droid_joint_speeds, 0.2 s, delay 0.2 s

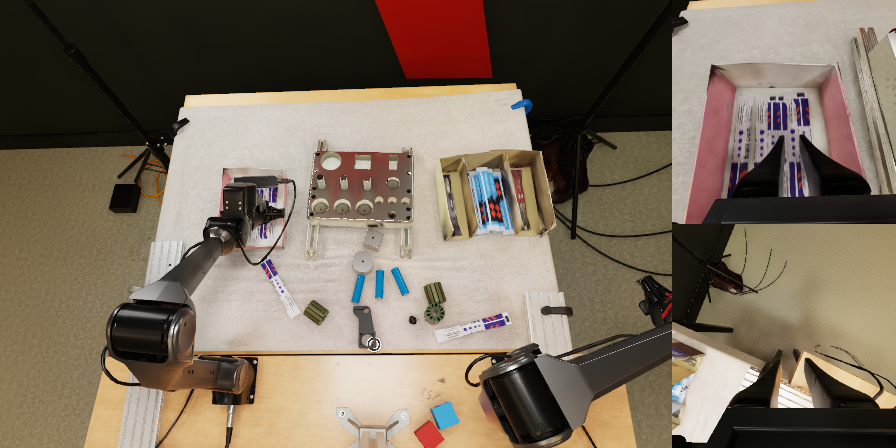R joints -68 59 -48 65 0 -1, 91 -506 163, 13 -29 -95, -92 -40 0, 28. L joints -4 91 -40 9 -3 -5, 386 261 43, 58 1 -82, 0 -100 -1, 17. Camera -38 -1 955, 38 8 -92, 0 -100 -8

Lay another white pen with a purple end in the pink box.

[0.00, 0.00, 0.00, 0.00, 0.00, 0.00, 0.71, -0.60, -0.36, 0.17, 0.21, -0.02, -0.02, 0.83]
